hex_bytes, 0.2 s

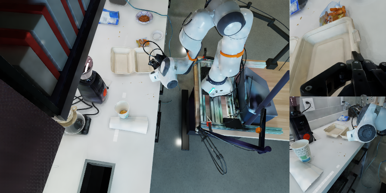R 50 1088 844, -30 43 85, 87 49 7, 2. Camera 1114, -1 89 45, 100 1 0

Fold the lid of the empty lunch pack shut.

8C778E79372B7FE681FFF
